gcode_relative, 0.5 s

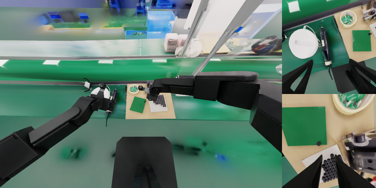R 523 -42 43, 6 14 -99, 95 -30 2, 33. L 454 239 126, 47 -13 -87, -27 -96 0, 99. Base. Camera 216 27 632, 50 0 -87, 0 -100 0

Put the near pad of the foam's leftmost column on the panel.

T1 G91 G1 X4.9 Y-7.4 Z-2.3 A-0.2 B-0.3 C4.6 S34.1
T2 G91 G1 X0.0 Y0.0 Z0.0 A0.0 B0.0 C0.0 S100.0
